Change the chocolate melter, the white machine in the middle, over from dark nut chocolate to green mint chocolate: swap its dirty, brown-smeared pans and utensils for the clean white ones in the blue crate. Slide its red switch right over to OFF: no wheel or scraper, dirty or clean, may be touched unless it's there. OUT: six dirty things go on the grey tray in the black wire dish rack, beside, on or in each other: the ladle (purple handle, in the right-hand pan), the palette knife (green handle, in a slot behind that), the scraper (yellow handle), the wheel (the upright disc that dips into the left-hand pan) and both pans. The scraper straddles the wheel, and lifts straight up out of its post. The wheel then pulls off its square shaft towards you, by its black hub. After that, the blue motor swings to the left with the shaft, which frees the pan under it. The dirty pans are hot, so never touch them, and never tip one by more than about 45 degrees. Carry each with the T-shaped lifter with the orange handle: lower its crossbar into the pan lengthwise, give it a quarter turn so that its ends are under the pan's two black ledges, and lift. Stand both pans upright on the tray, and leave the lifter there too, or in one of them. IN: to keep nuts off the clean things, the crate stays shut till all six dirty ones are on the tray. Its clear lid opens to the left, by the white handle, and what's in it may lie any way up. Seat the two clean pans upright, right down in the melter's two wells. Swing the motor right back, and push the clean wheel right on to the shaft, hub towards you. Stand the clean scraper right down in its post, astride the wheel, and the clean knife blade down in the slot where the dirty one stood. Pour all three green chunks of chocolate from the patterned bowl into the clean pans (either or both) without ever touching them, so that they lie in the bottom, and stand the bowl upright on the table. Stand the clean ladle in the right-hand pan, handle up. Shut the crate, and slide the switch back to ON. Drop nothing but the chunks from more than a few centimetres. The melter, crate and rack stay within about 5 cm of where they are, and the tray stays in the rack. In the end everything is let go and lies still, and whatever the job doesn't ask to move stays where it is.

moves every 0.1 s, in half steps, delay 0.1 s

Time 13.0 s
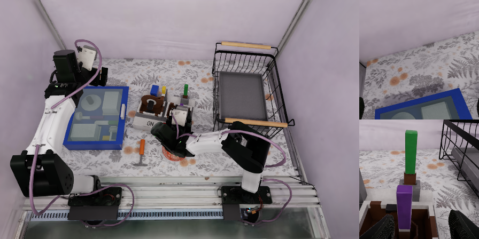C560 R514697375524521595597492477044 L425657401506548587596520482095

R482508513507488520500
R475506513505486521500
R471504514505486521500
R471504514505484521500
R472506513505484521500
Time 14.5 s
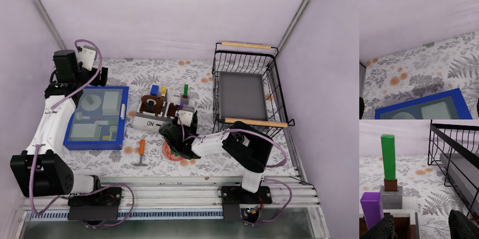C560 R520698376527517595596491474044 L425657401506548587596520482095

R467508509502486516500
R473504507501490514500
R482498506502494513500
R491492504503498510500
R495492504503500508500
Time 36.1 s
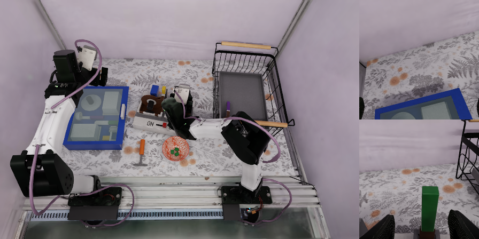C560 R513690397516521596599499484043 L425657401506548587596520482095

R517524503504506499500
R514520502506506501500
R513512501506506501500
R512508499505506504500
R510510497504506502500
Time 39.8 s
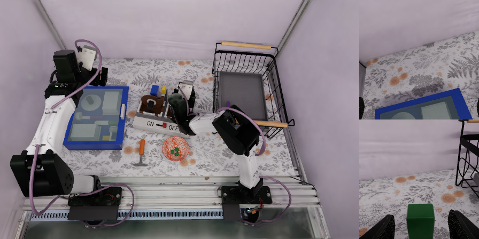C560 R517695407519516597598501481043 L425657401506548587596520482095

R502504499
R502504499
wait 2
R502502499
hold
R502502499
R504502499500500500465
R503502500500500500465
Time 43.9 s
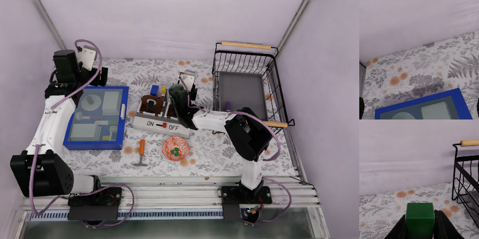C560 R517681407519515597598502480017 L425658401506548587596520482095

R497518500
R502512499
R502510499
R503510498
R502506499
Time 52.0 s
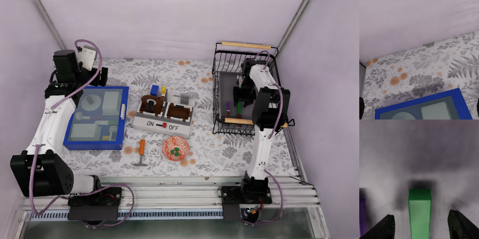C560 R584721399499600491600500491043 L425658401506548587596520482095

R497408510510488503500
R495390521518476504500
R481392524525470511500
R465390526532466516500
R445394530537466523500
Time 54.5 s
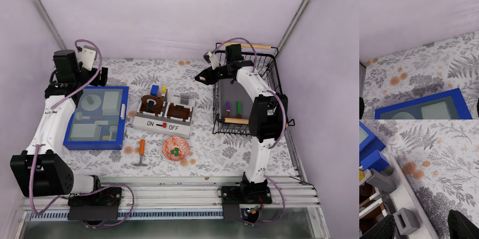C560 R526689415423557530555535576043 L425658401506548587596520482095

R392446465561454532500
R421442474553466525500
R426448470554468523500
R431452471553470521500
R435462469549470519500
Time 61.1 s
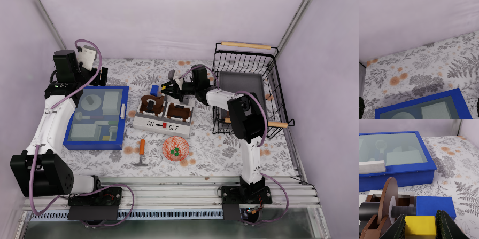C560 R489696403406530518517496598021 L425658401506548587596520482095

R500434497
R500410497
R502414496505500504490
R504420495509500506490
R502434493512500506490
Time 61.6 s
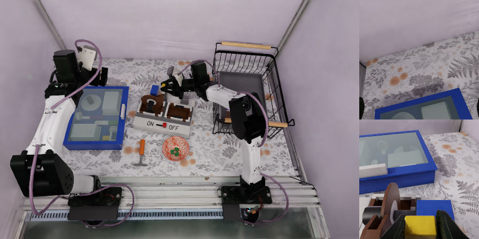C560 R488691404407533516517500599021 L425658401506548587596520482095

R502446496511500505490
R502448496511500505490
R502448496511500505490
R503450498511500505490
R502460499508500504490
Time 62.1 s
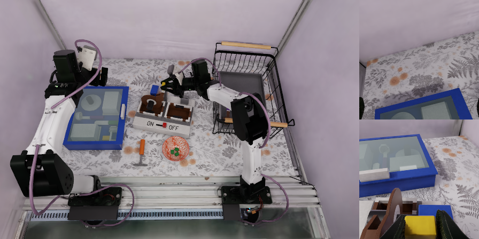C560 R489686403406531517517498599021 L425658401506548587596520482095

R500480500
R500500503
R500510503
R500510503
R500512503
R500510503
R500510503
R500510503
R500510503
R500510503
R500510503
R511492502497502492490
R524472499494502485490
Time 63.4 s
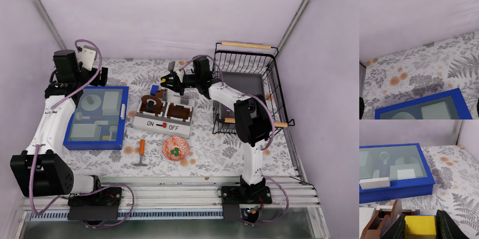C560 R489683403406530517517496599021 L425658401506548587596520482095

R555440511501510474490
R581414520511516467490
R603418521514522465490
R611424515516524464490
R606440506514522465490
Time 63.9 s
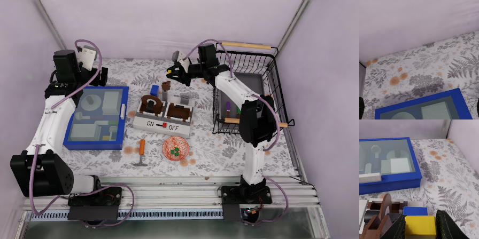C560 R501669409413542527523487596021 L425658401506548587596520482095

R578468498509516471490
R579484496505516469490
R586488496506516468490
R600480498507518465490
R613476499511520465490
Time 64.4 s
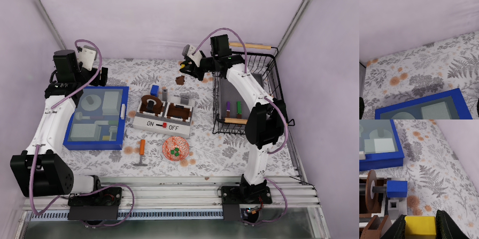C560 R513668410423554533527481594021 L425658401506548587596520482095

R618476495510520463490
R612482490509520461490
R608490485506518461490
R609498482503516460490
R611502478502516459490
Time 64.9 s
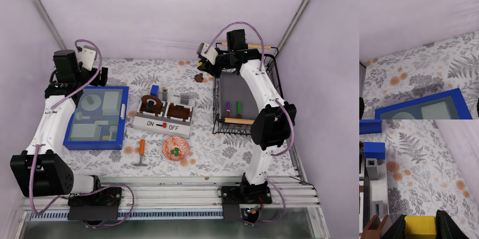C560 R533668412440568543533472590021 L425658401506548587596520482095

R612506477499514458490
R613508474499514458490
R610508471498512460490
R581500472499510468490
R581504468496508468490
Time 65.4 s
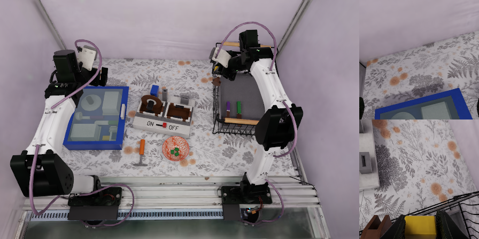C560 R550672411457578545534468588021 L425658401506548587596520482095

R584510466495508466490
R596518462493508463490
R576512464493506470490
R580520461489506468490
R580532454485504466490
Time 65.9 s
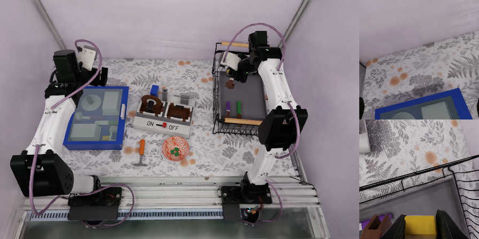C560 R564674409472585545531464588021 L425658401506548587596520482095

R590542446483504463490
R570536451483504470490
R575540447480504470490
R574540446479502468490
R581552438477502465490
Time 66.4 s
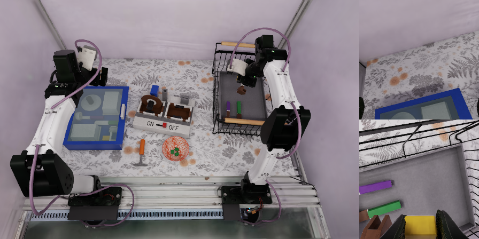C560 R575680405484591539528466590021 L425658401506548587596520482095

R565544443479500471490
R566546441477500472490
R565546440477498472490
R570560433472496469490
R570574429469494468490
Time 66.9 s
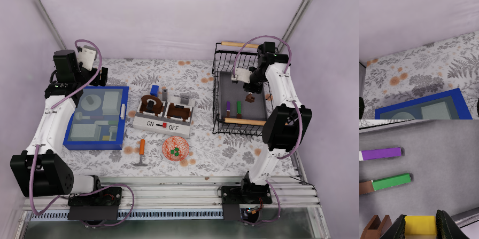C560 R584690399497596528523473594022 L425658401506548587596520482095

R566574431469492468490
R560578433470490470490
R548580440473488473490
R537578446475488476490
R528570450479490478490
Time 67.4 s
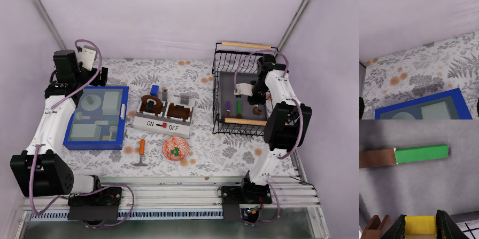C560 R592704390507599514514485598022 L425658401506548587596520482095

R524560455481492481490
R522550462484494485490
R520542466484496485490
R516540468487498485490
R515542467484498485490
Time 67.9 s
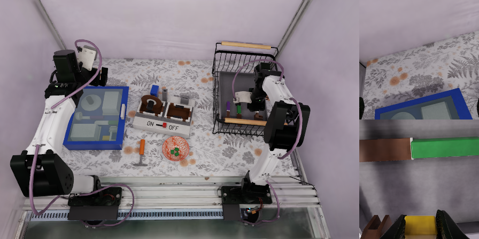C560 R594710388513599511511487599022 L425658401506548587596520482095

R511544465482498486490
R508542467482498486490
R507542465483498487490
R507544462483498487490
R508538464485500489490
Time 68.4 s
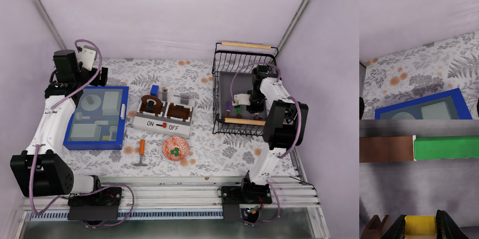C560 R595714387516598509509489599022 L425658401506548587596520482095

R508530467485500489490
R506524468486500491490
R506522468486500491490
R505522466486500491490
R507522465486500491490
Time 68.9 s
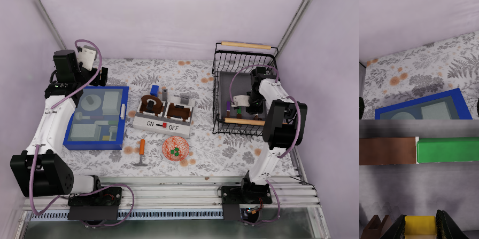C560 R595715387518598509509489599022 L425658401506548587596520482095

R506520468485500493490
R506512478489500495490
R503504488493502498490
R501502492
R500500493
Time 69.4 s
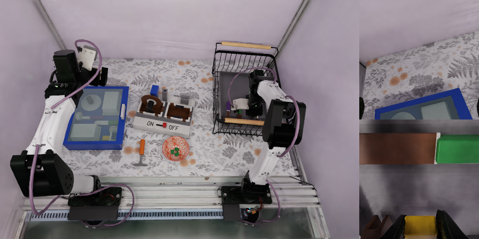C560 R596718384521598504508494599022 L425658401506548587596520482095

R499500496
hold
hold
hold
hold
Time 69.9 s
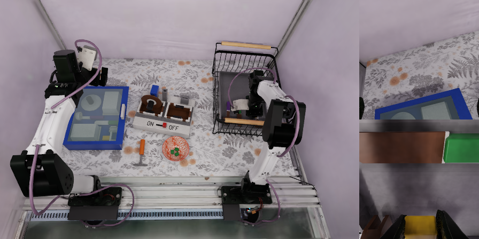C560 R596718383521598503509495600022 L425658401506548587596520482095

hold
hold
R500498503503500500531
R500498503503500500531
R500498503503500500524
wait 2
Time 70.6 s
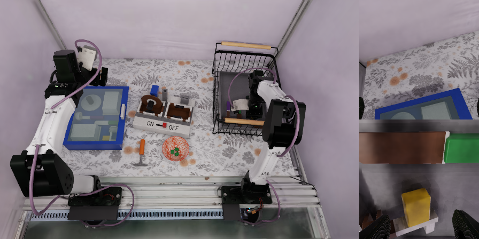C560 R596718383521598503509495599051 L425658401506548587596520482095

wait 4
R498468494498500501500
R498438487496500501500
R498400497502498506500
R500366510510498510500
R481348524523508511500
R459346532529518513500
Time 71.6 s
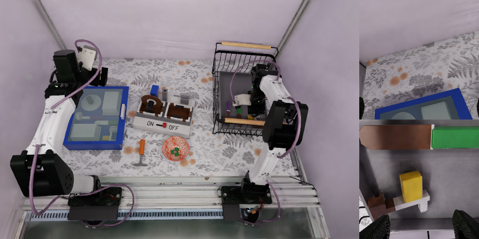C560 R595704386519598507509491599051 L425658401506548587596520482095

R433368530531530512500
R411388531529538513500
R400416526527540513500
R406432524527542513500
R433452520522540509500
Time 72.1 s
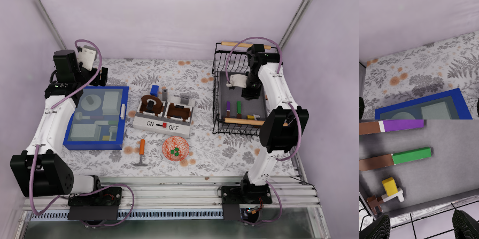C560 R579685393515596523526474593051 L425658401506548587596520482095

R438464521522540509500
R437466526523542508500
R445472526522538506500
R435476530523538508500
R432480533525540507500
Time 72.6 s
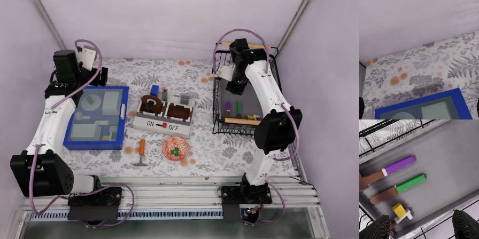C560 R566680395514594530545467583051 L425658401506548587596520482095

R442484533524536505500
R433484534526536508500
R429482535530538510500
R438480538530534510500
R428480538532536514500
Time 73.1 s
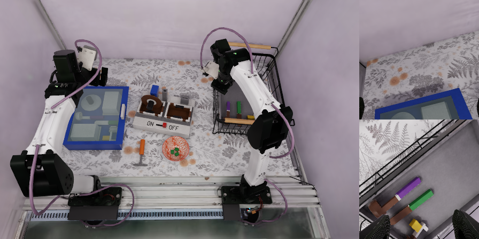C560 R552679397516592537560461570051 L425658401506548587596520482095

R424482536533536515500
R436482535532534514500
R426484532533534515500
R422484532535536517500
R432484533532534516500
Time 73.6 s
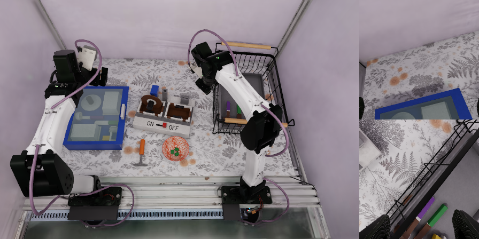C560 R538679398516588545572459555051 L425658401506548587596520482095

R423486530534534520500
R422486525535534521500
R432484525534532520500
R422486522535532521500
R418486520538532524500
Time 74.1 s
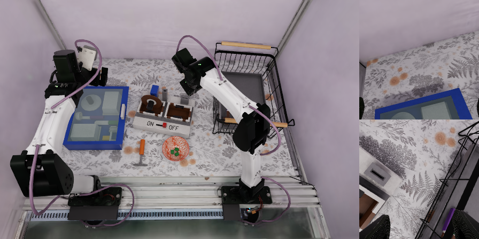C560 R522681398515583554584461537051 L425658401506548587596520482095

R428484523535530524500
R420486516536530526500
R419490515537532527500
R429490515535530524500
R423492510536528526500
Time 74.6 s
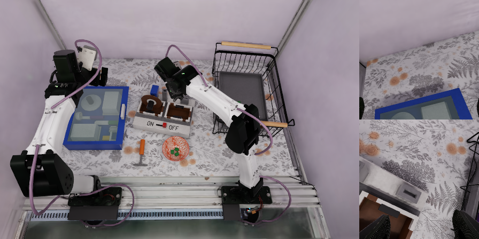C560 R508683396513578562592467523051 L425658401506548587596520482095

R422492508537530530500
R431488511536528528500
R426496504537528530500
R423500500537528530500
R434498501536526528500
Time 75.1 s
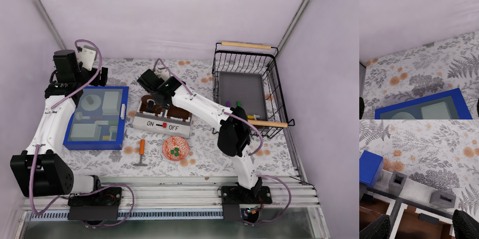C560 R494685393510570571597478508051 L425658401506548587596520482095

R430510497537526527500
R432514495539528529500
R444516499536528526500
R445532493538526522500
R452536493539524519500
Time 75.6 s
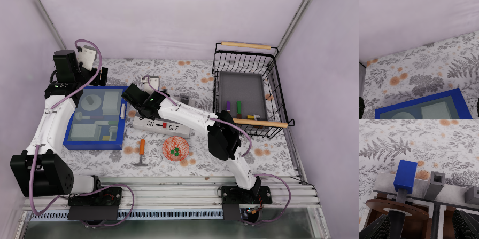C560 R480690388508559581600494495051 L425658401506548587596520482095

R456536495537524517500
R470536500533520511500
R484530505529518506500
R497522510525516504500
R501516512523514501500
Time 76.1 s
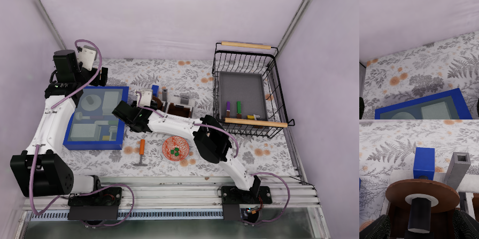C560 R475698386511550586599500488051 L425658401506548587596520482095

R502516509519512499500
R499518506518510497500
R500520503516510495500
R501520502516508495500
R501518502514508495500
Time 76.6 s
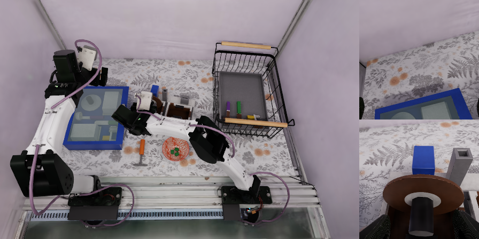C560 R474702386513546588599500485051 L425658401506548587596520482095

R502514503514508495500
R501506504512508496500
R501500504513506498500
R501496504512506499500
R501492504512506499500
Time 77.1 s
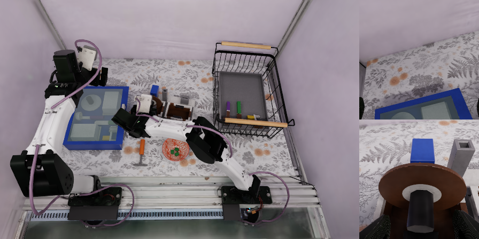C560 R474704386514545588599500484051 L425658401506548587596520482095

R504494505510506497500
R502496503510504497500
R501498502506504498500
hold
hold
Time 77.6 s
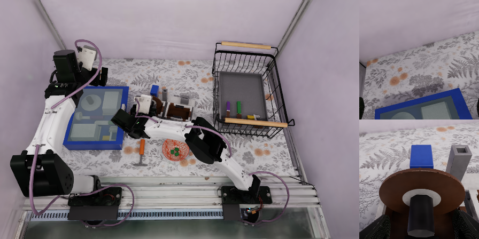C560 R475704386517541590598500482051 L425658401506548587596520482095

hold
R498494501
R498494501
R498494501
hold
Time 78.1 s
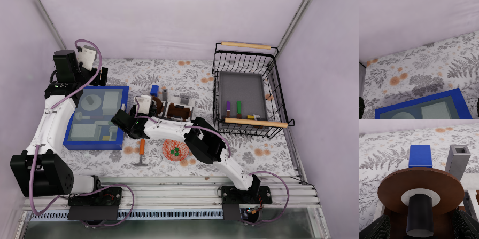C560 R475703386517540590598500481051 L425658401506548587596520482095

hold
hold
hold
hold
R502512513
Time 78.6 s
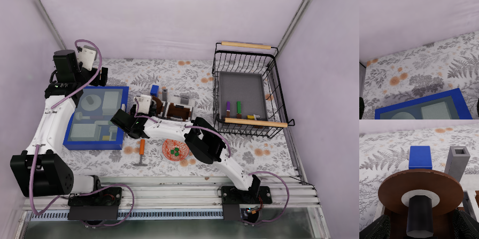C560 R475703386517540590598499481051 L425658401506548587596520482095

R505522524501502502500
R505530531
R505530526
R507530527
R507524522
R506526518
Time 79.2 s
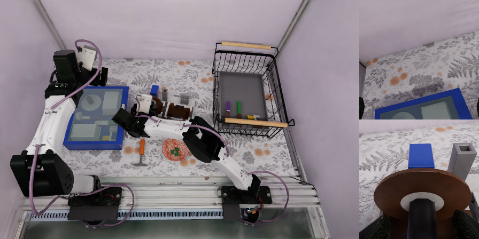C560 R475706390518539590598501480051 L425658401506548587596520482095

R507532517499500498500
R509536516
R509540516496500495500
R511536515498500494500
R509526513
